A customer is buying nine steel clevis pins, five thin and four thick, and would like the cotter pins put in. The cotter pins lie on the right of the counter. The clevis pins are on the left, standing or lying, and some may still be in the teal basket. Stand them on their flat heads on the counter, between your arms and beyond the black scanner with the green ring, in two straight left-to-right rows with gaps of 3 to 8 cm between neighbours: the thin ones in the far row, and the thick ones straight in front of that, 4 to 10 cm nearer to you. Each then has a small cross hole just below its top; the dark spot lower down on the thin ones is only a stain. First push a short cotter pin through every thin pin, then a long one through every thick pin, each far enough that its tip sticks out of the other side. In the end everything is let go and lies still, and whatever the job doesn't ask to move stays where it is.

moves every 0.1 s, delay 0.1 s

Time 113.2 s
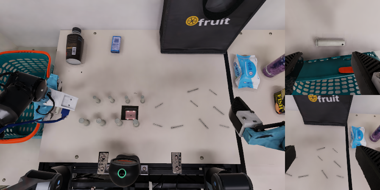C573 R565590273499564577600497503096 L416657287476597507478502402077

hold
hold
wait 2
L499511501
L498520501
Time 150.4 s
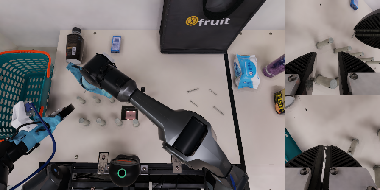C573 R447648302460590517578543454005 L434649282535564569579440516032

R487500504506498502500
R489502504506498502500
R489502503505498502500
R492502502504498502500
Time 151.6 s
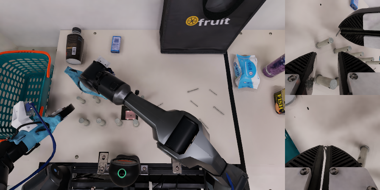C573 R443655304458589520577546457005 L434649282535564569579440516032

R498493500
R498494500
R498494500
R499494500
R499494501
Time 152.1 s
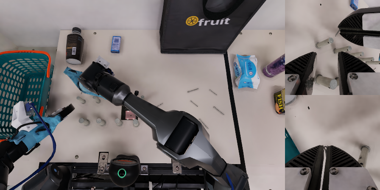C573 R442655304458588521578547458005 L434649282535564569579440516032

R499495501
R500496501
R500496501
R500497501
hold
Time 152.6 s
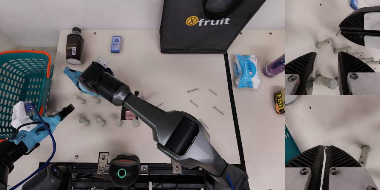C573 R442654304458588521578547458005 L434649282535564569579440516032

hold
hold
R500503499500502500500
R499506498500504500500
R500509498499506500500
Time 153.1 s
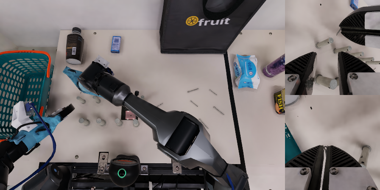C573 R442654304458588522577548458005 L434649282535564569579440516032

R500509497499506500500
R500507496499504500500
R499504496
R498502496499500500500
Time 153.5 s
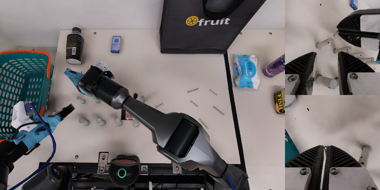C573 R442655303459588524575548455005 L434649282535564569579440516032

R498502495
R499502496
R499501496
R500501497
R500502497
R500502498
R500502498
R500501498
R500501498
R500501498
R500501498
R500501498
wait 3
R501502499
R502502499
R502502499
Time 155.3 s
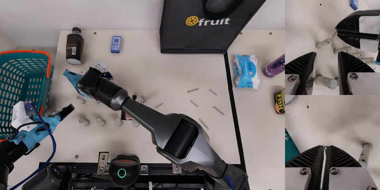C573 R441656302459588524575548455005 L434649282535564569579440516032

hold
hold
hold
hold
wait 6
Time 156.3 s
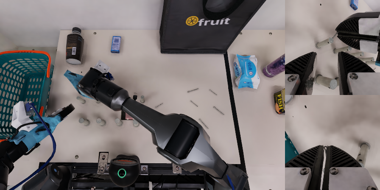C573 R442656302459588524576547455005 L434649282535564569579440516032

hold
hold
hold
R499500500
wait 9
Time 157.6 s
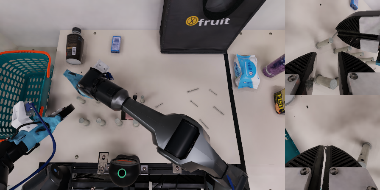C573 R441655302458588524575548455005 L434649282535564569579440516032

hold
R500502499
hold
hold
R501502499
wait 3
R502501499
R502501499
R502501499
hold
hold
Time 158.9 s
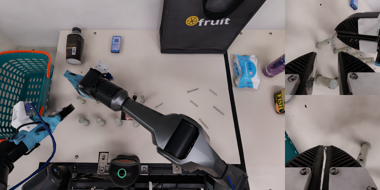C573 R441656302459588524575547455005 L434649282535564569579440516032

R500498500
R500498501
R499497501
R499497501
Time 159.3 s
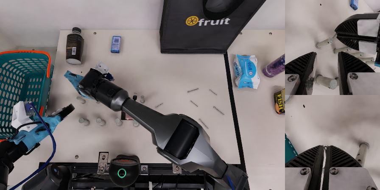C573 R442657302459588523576547454005 L434649282535564569579440516032

R499497501
R499498501
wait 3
R499499501
R499498502
R499498502
R499499501
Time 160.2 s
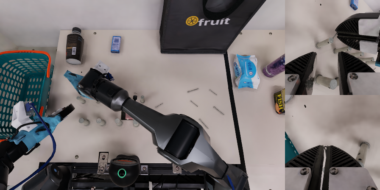C573 R442656302459588524575547455005 L434649282535564569579440516032

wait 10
R500502499
R500502499
hold
hold
hold
hold
hold
hold
hold
hold
hold
R499501498
R497501495500499500500
R496501493
R496501494
R498501496
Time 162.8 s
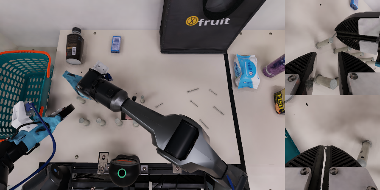C573 R441656301458588524576548455005 L434649282535564569579440516032

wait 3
R499500498500499500500
R497500496
R496500494
R495500493
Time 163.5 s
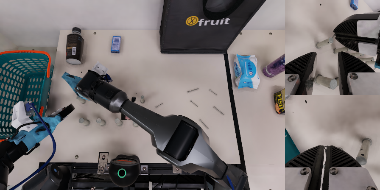C573 R440656300458588523576548456005 L434649282535564569579440516032

R496500495
R498500498
hold
hold
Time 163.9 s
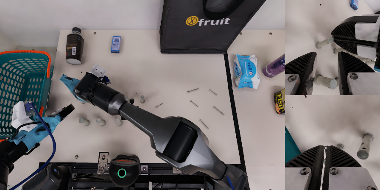C573 R439656298458588522576548456005 L434649282535564569579440516032

hold
R500500501500499500514
R500499501500499500507
hold
hold
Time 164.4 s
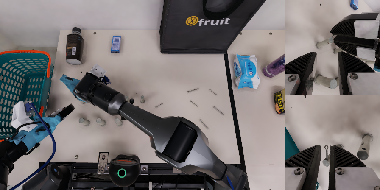C573 R439656298458588522577547456014 L434649282535564569579440516032

hold
hold
hold
R503503506
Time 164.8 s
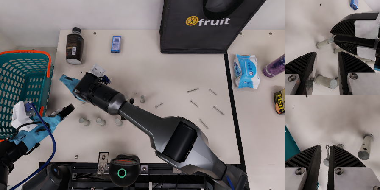C573 R439656298458588523577548457013 L434649282535564569579440516032

R507506513
R509507518
R510507521
R507504516
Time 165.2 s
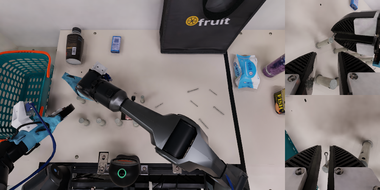C573 R440658301458588522577547458013 L434649282535564569579440516032

R505503511
R503502508
R502501505
R501500504
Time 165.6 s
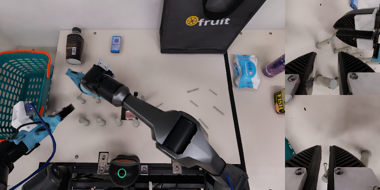C573 R442659304458588522577547458013 L434649282535564569579440516032

R501500503501501500488
R501500503501501500488
R501500503
R500500502
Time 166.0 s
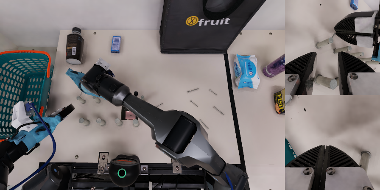C573 R442659305458588522577547458000 L434649282535564569579440516032

hold
hold
R499499499
R498499496
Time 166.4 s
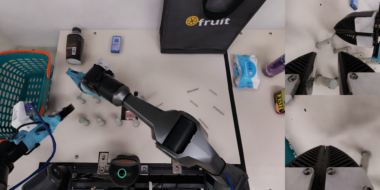C573 R442659305458588522577548457000 L434649282535564569579440516032

R497498493
R496498492
R497498492
R497497492
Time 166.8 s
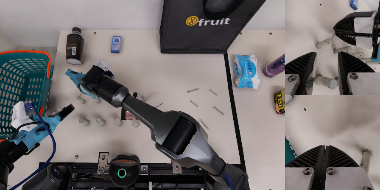C573 R441659304458588523576548456000 L434649282535564569579440516032

R497496492
R498495493
R499495495
R499495497
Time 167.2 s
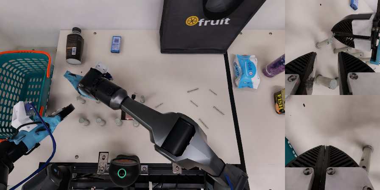C573 R440659302458588522576547456000 L434649282535564569579440516032

R500496498
R500496498
R500496498
R500496498
R500497498
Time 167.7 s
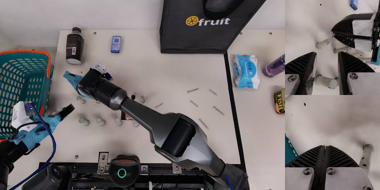C573 R440658302458588523576548457000 L434649282535564569579440516032

hold
hold
R501501499
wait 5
R506493507 L500503499499503501500
R510484514500499500500 L499506497498506503500
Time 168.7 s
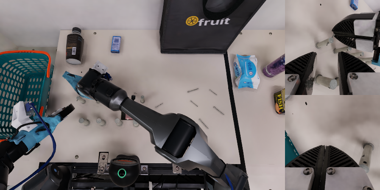C573 R440658302458588523577548457000 L434649282535564569579440516032

R518478516503493497500 L499510495497509505500
R525473517506488496500 L498512494496511507500
R530477508507483493516 L498512494496511507500
R532482499506480491516 L498510494496511506500
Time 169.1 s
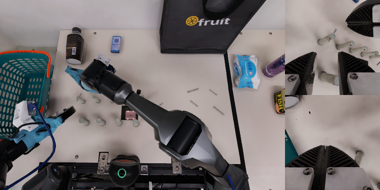C573 R446652306461589523582545465002 L434652281537567564583445510032

R533490491505478490512 L498508496497509505500
R533495487504478490500 L499506496497508504500
R533497485504477490500 L499504498498505502500
R533497484504477490500 L500503499499503501500
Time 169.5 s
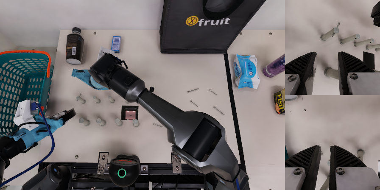C573 R457647303465592519592537489015 L433654279538571559586449506032

R533498483503477491500
R533499482503477491500
R533501481502477492500
R533502480502477492500
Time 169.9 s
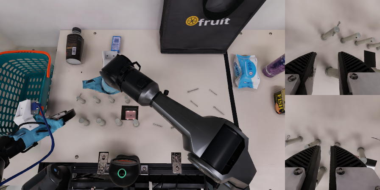C573 R469646297471595515595526516015 L433654279538571559586450505032

R533504480502477492500
R534505480502476493500
R534506480501476493500
R535507480501476493500
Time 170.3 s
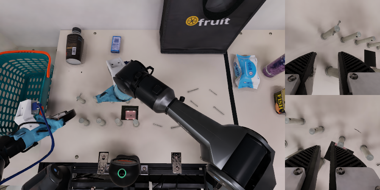C573 R480647290477597510590517541015 L433655279539571558586449504032

R534508480500476494500
R534509479500476494500
R535510479500476494500
R535510479499476494500
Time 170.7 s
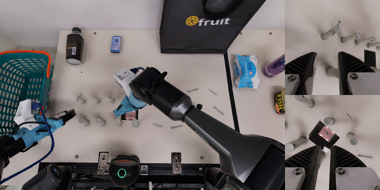C573 R493649282483598505576510564015 L433654279539571558586450504032

R535511479499476495500
R535512480499476495500
R534513479498477495500
R533514480498477495500
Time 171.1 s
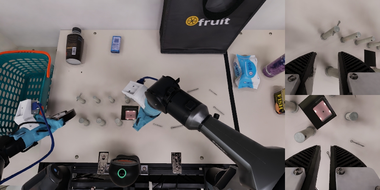C573 R505652275488599500556506582015 L433654279539571558586450504032

R521510488498485497500
R519511490498487497500
R517511490497488497500
R515511491498490498500
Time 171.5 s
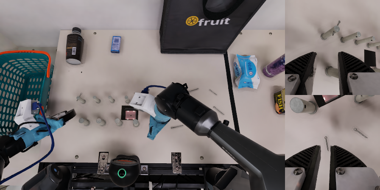C573 R513655270493600496540507591015 L433654279539571558586450504032

R512512494498492498500
R509512497498494499500
R507512498499495499500
R505512500499496499500
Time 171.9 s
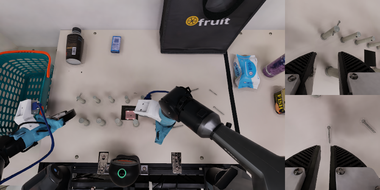C573 R518658266496600492531509595015 L433654279539571558586450504032

R503510501
R501510502
R500512503
R499513503
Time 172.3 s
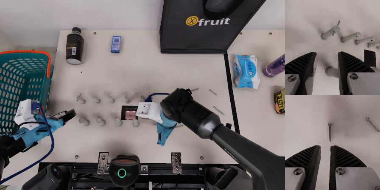C573 R519660266497600492529509595015 L433654279539571558586450504032

R499513503
R499511503
R499508503
R499506503
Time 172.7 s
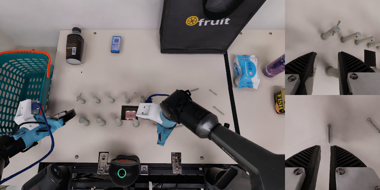C573 R519662266497600492529509595015 L433654279539571558586450504032

R499505503
R500505503
R500505503
R499504502
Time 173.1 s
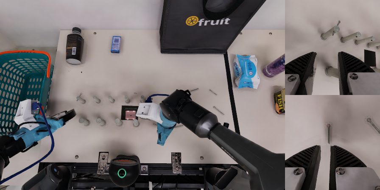C573 R519663266497600492529509595015 L433654279539571558586450504032

R499503501
hold
hold
hold
